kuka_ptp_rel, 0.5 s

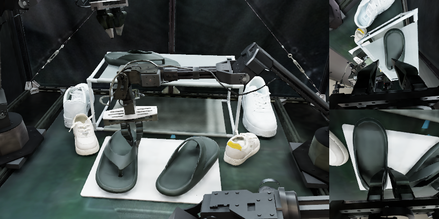R joints -1 51 -49 -2 91 80, 11 81 47, 1 -8 -100, 16 -98 9, 6. L joints 49 12 -29 -11 108 -111, 273 184 302, -14 -12 -98, 91 -40 -8, 38. Camera -745 -72 582, 88 8 -48, 9 -100 1

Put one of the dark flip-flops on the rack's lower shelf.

R: PTP_REL {A1 1.51, A2 -0.11, A3 -7.77, A4 -0.27, A5 7.78, A6 1.32}
R: GRIP(0.0)
L: GRIP(38.3)
